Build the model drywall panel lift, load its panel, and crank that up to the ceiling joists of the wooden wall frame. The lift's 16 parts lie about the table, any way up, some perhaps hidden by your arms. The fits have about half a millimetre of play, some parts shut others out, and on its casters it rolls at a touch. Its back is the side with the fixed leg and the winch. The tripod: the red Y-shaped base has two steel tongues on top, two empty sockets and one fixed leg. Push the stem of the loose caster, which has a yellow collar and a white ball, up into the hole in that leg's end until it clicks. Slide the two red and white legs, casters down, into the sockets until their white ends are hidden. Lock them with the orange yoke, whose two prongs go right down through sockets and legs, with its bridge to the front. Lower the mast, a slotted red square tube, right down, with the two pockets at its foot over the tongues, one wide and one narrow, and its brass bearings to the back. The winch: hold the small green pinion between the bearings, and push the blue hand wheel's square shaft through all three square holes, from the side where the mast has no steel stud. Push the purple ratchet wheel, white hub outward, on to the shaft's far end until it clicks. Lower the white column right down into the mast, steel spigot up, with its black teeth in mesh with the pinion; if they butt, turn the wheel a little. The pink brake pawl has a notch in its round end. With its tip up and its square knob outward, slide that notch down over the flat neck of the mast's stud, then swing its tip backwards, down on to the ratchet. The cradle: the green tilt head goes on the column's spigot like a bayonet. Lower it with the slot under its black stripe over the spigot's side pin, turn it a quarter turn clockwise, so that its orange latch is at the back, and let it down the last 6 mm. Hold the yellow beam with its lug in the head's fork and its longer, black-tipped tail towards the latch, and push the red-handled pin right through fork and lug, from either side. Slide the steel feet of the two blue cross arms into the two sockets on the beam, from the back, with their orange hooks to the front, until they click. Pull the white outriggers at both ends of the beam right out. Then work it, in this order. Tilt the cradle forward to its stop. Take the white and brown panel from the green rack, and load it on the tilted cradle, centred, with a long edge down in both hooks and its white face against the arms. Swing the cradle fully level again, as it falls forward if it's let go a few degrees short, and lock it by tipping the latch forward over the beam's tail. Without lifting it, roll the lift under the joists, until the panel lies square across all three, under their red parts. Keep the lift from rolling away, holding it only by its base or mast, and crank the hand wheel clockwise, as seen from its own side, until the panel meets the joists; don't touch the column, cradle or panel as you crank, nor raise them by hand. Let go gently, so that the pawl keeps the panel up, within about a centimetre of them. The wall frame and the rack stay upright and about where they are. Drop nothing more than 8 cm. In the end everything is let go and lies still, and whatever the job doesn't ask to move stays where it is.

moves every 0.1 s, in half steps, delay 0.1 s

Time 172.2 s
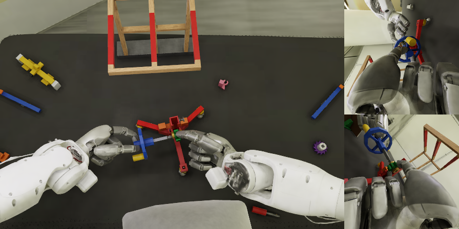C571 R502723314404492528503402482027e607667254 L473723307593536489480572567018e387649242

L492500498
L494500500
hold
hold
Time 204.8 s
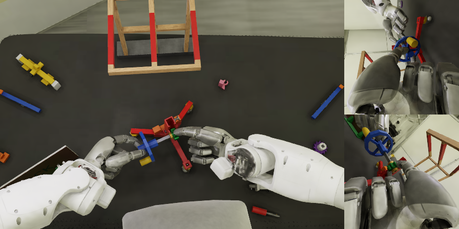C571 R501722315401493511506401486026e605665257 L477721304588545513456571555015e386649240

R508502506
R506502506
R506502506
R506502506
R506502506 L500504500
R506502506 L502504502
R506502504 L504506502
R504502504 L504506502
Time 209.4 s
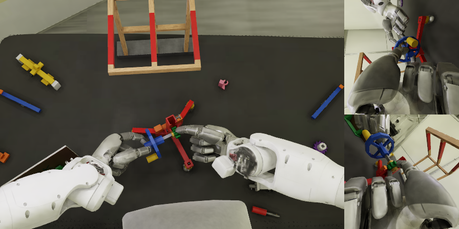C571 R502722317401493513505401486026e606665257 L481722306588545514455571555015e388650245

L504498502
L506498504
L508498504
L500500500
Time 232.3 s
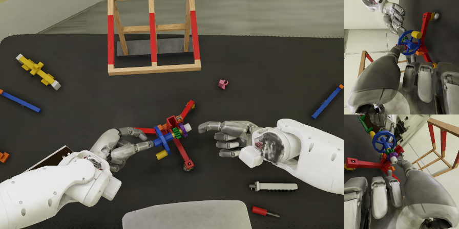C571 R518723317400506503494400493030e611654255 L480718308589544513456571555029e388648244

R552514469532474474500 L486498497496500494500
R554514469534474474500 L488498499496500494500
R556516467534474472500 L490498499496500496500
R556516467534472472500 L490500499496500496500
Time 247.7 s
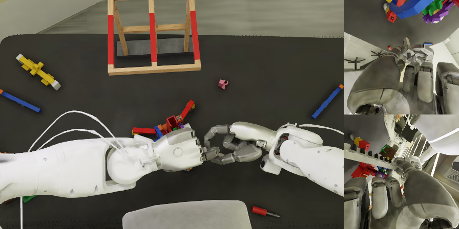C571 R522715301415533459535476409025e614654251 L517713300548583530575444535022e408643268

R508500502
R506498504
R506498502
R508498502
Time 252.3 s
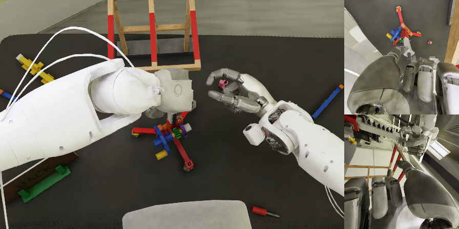C571 R521693335401485497509457410025e610670250 L497685321491596525591498541022e413616264

L502504500
L502506500
L500508500
L500508500e506492498
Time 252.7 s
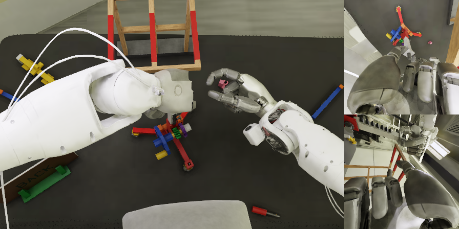C571 R521693335401485497509457410025e610670250 L497686321491596525591498541022e414616264

L500504500e506490498
L500500500
L500500500
hold
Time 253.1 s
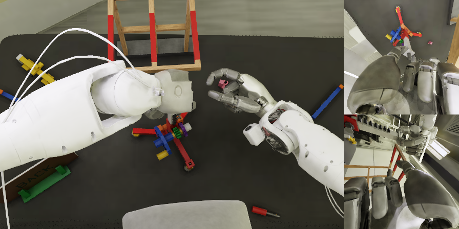C571 R521693335401485497509457410025e610670250 L497687322491596525591498541022e414615264

hold
L500504500
L500506500
L500508500
L500508500
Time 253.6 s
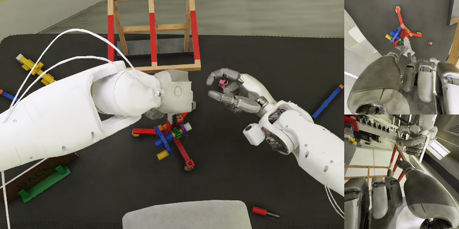C571 R521693335401485497509457410025e610670250 L497687322491596525591498541022e414615264

L500506500
L500506500
L500508500
L500510500
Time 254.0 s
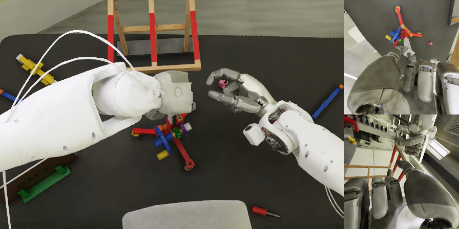C571 R521693335401485497509457410025e610670250 L497688322491596525591497541022e415616265

L500510500
L500506500
L500506500
L500508500
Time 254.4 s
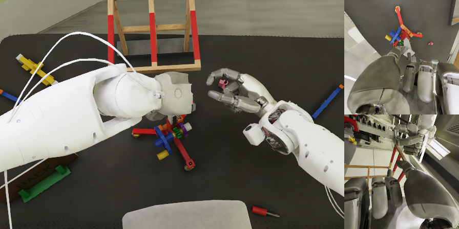C571 R521693335401485497509457410025e610670250 L497690322491596525591498541022e415616265

L498508500
L498508500
L500508500
L500508500
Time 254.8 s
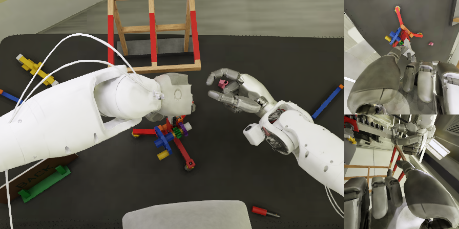C571 R521693335401485497509457410025e610670250 L497691322491596525591497541022e415617265

L500508498e506492500
L500508498e506492500
L500508500
L500506500
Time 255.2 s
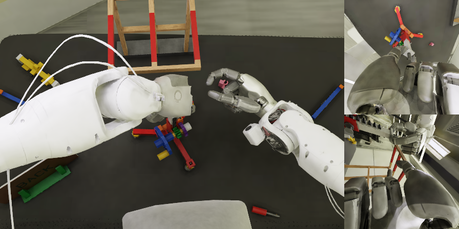C571 R521693335401485497509457410025e610670250 L497693322491596526591498541022e416616265

L500506500
L500506500
L500508500
L500508500
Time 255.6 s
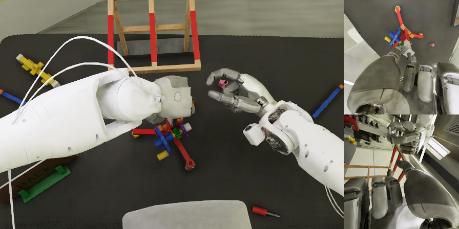C571 R521693335401485497509457410025e610670250 L497694322491596525591498541022e416617266

L500506500
L500506500
L500508500
L500508500
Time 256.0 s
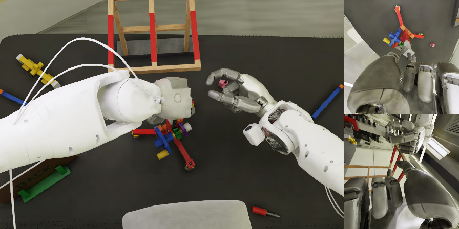C571 R521693335401485497509457410025e610670250 L497696322491596525591498541022e416617266

L500508502
L500506502
L500504500
L500506500
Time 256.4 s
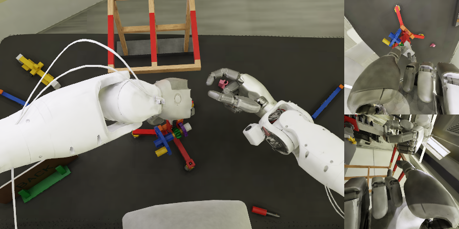C571 R521693335401485497509457410025e610670250 L497697322491596525591498541022e416618267

L500508500
L500508500
L500506500
L500506500
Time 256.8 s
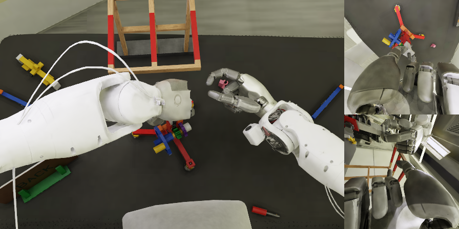C571 R521693335401485497509457410025e610670250 L497699322491596525591498541022e416618267

L500508500
L500508500
L500508500
L500506500
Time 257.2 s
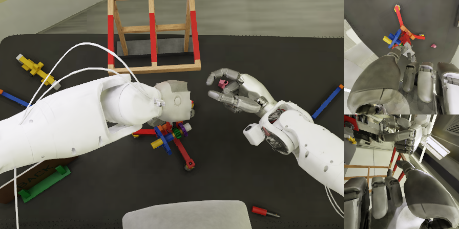C571 R521693335401485497509457410025e610670250 L497700322491596525591498541022e417619267

L500506502
L500506502
L500508500
L500508500
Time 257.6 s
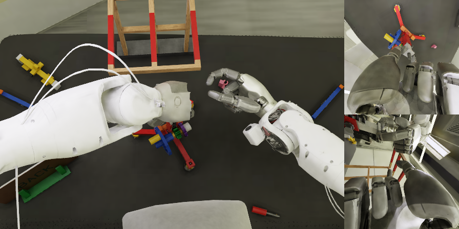C571 R521693335401485497509457410025e610670250 L497701322491596525591498541022e417619268

L500506500
L500506500
L500506500
L500506500
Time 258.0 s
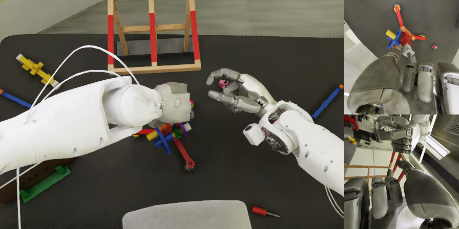C571 R521693335401485497509457410025e610670250 L497703322491596525591498541022e417620268

L500506502
L500508502
L500508500
L500506500
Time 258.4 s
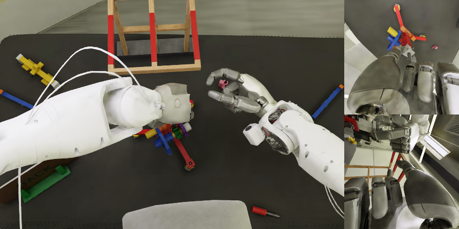C571 R521693335401485497509457410025e610670250 L497704322491596525591498541022e417621269

hold
hold
hold
hold
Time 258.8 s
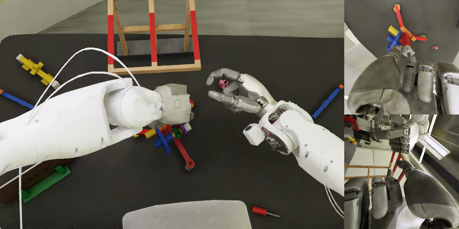C571 R521693335401485497509457410025e610670250 L497705322491596525591498541022e417621269

L500504500
L500506500
L500508500
L500506500
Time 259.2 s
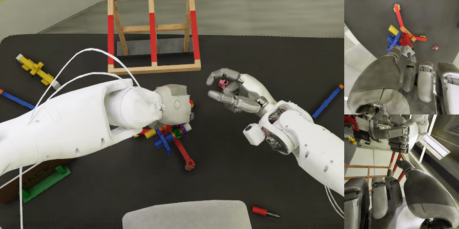C571 R521693335401485497509457410025e610670250 L497706322491596525591498541022e417621269

L500506500
L500508500
L500508500
L500506500
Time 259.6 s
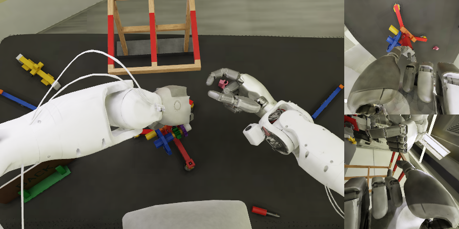C571 R521693335401485497509457410025e610670250 L497707322491596525591498541022e418622269

L500506500
L500508500
L500508500
L500506500
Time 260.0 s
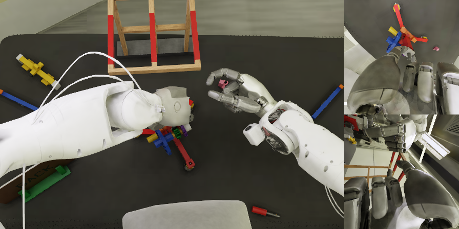C571 R521693335401485497509457410025e610670250 L497709322491596525591498541022e418623270

hold
hold
hold
hold
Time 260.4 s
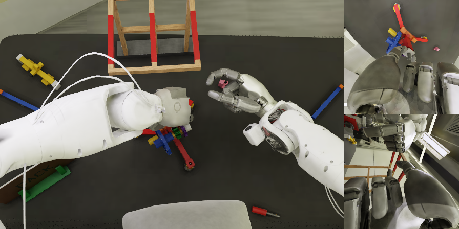C571 R521693335401485497509457410025e610670250 L497709322491596525591498541022e418623270

L500500500500500500517
L500500500500500500517
L500500500500500500513
hold
hold
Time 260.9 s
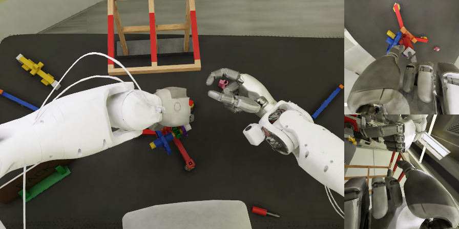C571 R521693335401485497509457410025e610670250 L497709322491596525591498541032e418623270

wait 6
R500504502500502498500 L502480494
R502506504500502496500 L505458488
R507520510503502484500 L503458488
R513532519504504474500 L501466488500498502500
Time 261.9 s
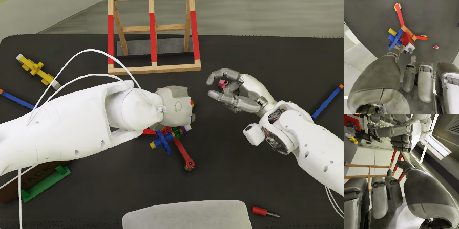C571 R522694336401489498506458410025e610670250 L497704320491596526591498541032e417620268

R521544525504508464500 L501476490500498504500
R524554532505510456500 L500486494500498506500
R526556536505510452500 L498490494
R524556534505510452500 L498490492500498504500
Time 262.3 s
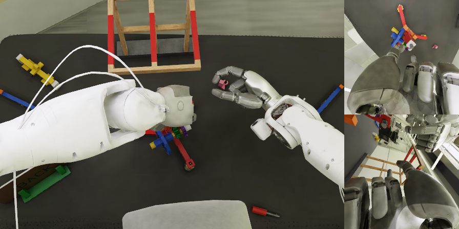C571 R526705342402518504489461409025e609667252 L497699319488596525591500543033e417617267

R524556534505510452500 L498490492500498506500
R526558536505510452500 L500490494500498504500
R524558536507510452500 L498492492500498504500
R524558534505510452500 L498492492500498506500
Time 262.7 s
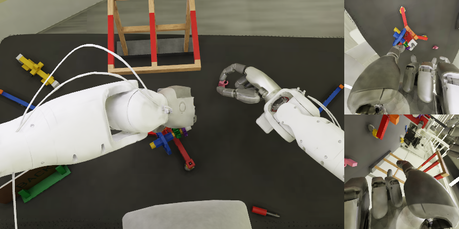C571 R532718349416553513468473409025e607663256 L497697317484595525590504544033e417616266

R524556536505510452500 L500490494500498504500
R522556535505510452500 L500490494500498504500
R520558533505508452500 L498490492500496506500
R522558535505508452500 L498490492
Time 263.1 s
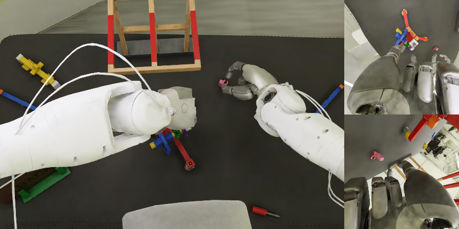C571 R538732357442579521454490412025e601662262 L496695316480595525589507546033e418614266

R511532521504506474500 L500494496
R498504504
hold
hold
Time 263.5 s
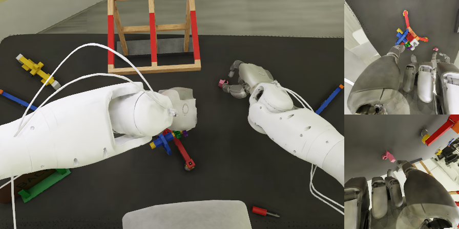C571 R540737360456587525450500413025e595663266 L496694315479595525588508546033e418613265

hold
R496508502
R494514504
R490514503
R492512504
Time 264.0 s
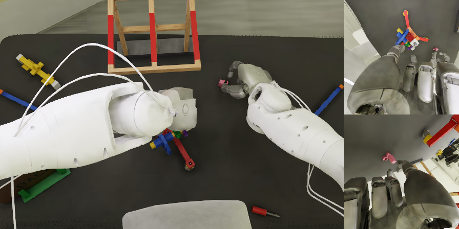C571 R539739361457587525450500413025e594663266 L496694315479595524588508546033e418613265

R492512502
R494510502
R494510502
R494510504
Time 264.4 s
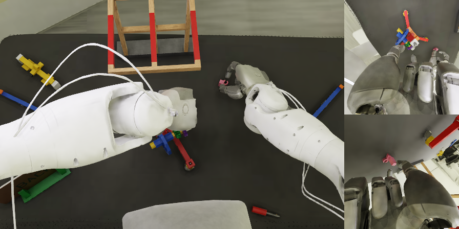C571 R538742362457587525450500413025e592665267 L496694315479595524588508546033e418613265

R494508502
R494506502
R494506502
R494506500
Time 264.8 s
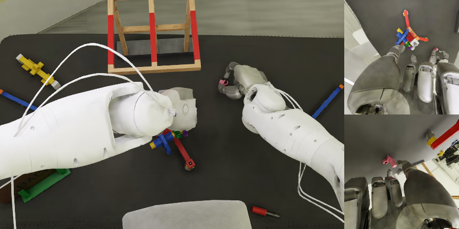C571 R537743362457587525450500413025e590666267 L496694315479595524588508546033e418613265

R496506502
R496506502
R494506502
R494506502e490496507
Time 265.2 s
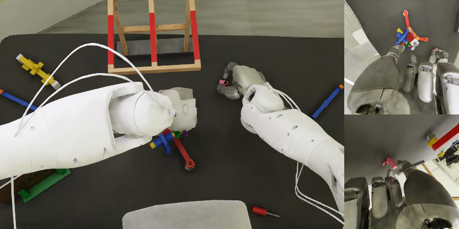C571 R537745363457587525450500413025e589667268 L496694315479595524588508546033e418613265

R494506500e490496507
R496504502
R496506502
R494506502
